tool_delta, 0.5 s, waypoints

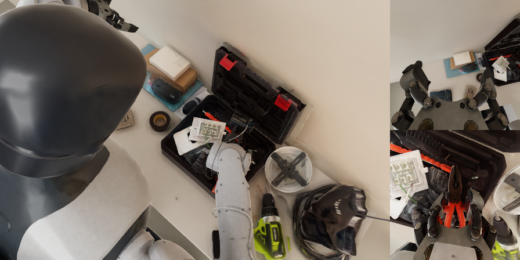R 136 1153 475, 20 88 44, 92 -2 -39, 49. L -199 874 798, 65 60 46, 56 2 -83, 121. Camera 1211, 0 90 44, 100 0 0

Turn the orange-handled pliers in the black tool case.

R496498511500500500499
